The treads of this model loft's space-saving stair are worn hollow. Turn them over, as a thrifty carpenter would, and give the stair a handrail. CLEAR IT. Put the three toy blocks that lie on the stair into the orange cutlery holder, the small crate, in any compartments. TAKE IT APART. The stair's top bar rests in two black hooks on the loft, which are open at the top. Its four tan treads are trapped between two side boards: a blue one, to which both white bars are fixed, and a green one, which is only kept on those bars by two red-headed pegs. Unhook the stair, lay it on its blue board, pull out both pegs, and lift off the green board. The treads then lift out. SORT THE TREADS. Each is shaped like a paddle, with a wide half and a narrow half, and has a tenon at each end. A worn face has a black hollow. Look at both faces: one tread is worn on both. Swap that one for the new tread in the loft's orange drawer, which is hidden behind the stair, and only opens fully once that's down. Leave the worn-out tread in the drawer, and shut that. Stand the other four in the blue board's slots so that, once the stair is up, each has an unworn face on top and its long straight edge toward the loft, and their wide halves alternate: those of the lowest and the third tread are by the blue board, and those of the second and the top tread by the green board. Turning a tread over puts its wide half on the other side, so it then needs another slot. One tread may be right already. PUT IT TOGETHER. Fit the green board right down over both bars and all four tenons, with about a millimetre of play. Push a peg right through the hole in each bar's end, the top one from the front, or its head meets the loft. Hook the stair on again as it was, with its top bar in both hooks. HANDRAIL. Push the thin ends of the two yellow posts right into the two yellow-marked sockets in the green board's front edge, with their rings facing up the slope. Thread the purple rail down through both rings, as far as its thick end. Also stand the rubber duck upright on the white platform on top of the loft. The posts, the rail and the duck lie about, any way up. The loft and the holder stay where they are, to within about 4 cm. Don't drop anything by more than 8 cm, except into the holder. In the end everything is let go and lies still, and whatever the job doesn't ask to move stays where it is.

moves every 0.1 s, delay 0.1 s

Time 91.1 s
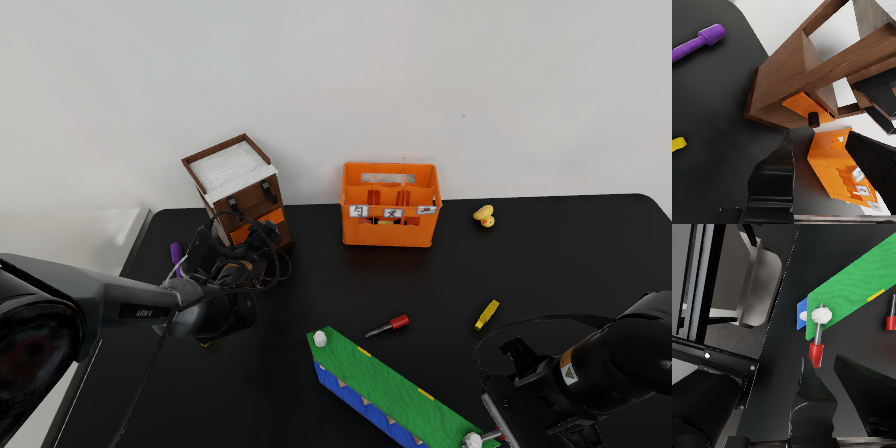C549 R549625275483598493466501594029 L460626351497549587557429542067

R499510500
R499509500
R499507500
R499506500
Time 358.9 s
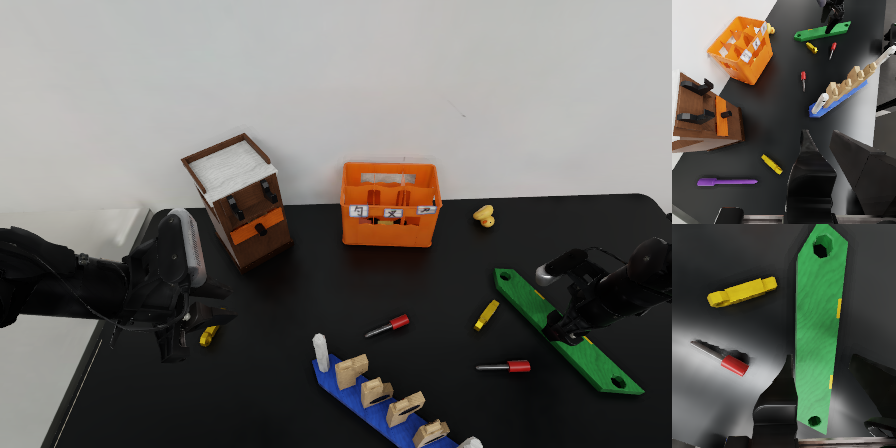C549 R592652320491599515588501548068 L461603306555578528532511406028

R498508501501499499500
R498508501
R498506501
R499505501
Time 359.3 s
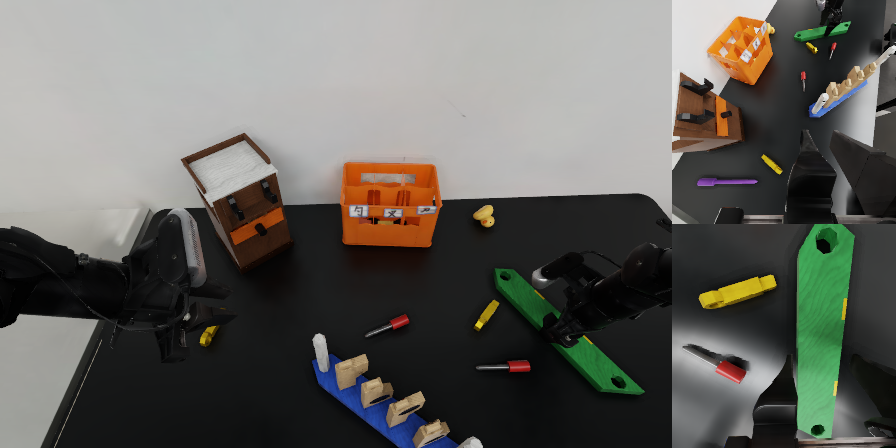C549 R592655321492598515588500547068 L461603306555578528532511406028

R499503501
R499502501
hold
hold
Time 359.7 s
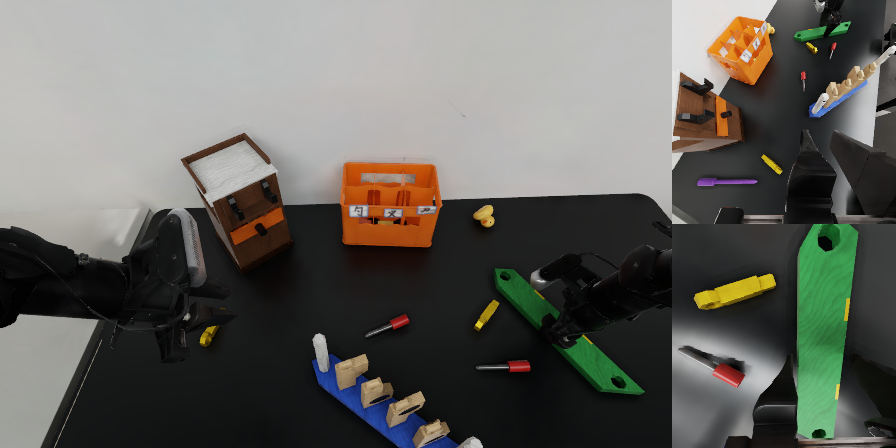C549 R592656321492598515588500547068 L461603306555578528532511406028

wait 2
R499500501500499500494
R499500500500500500494
R500499500500500500488
R500499501500500500488
